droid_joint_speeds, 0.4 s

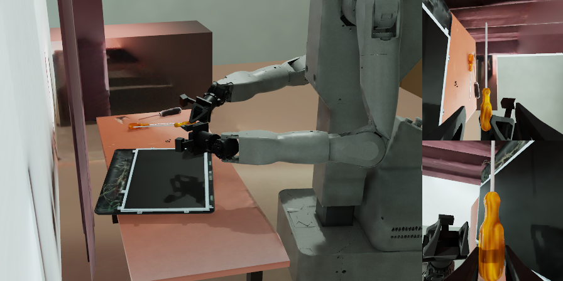R joints -5 -30 28 99 -100 -30 -8, 561 -43 146, 55 77 -32, 4 -40 -91, 24. L joints -1 16 -7 -92 100 45 0, 590 107 166, 61 -79 -8, 1 -9 100, 48. Torso joints -485. Base. Camera 606 1826 877, -6 -92 -39, -100 6 0

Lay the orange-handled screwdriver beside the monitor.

[0.01, 0.28, 0.00, -0.09, -0.07, 0.05, 0.14, 1.00, 0.00, 0.00, 0.00, 0.00, 0.00, 0.00, 0.00, 0.45, 0.000, 0.000, 0.000, 0.000]
